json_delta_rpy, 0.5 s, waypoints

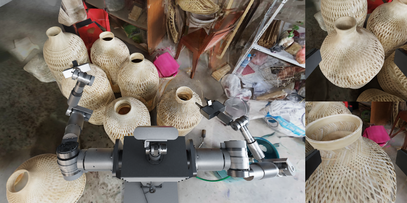R 456 -364 677, 79 47 -38, 49 -87 -6, 80. L 599 500 874, 70 33 -64, 43 -90 1, 80. Camera -142 29 1736, 49 -2 -87, -1 -100 2

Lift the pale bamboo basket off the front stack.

{"right": {"position": {"x": 8.8, "y": 101.4, "z": 36.2}, "rotation": {"roll": -8.6, "pitch": 9.1, "yaw": 19.5}}, "left": {"position": {"x": 0.0, "y": 0.1, "z": 0.2}}}
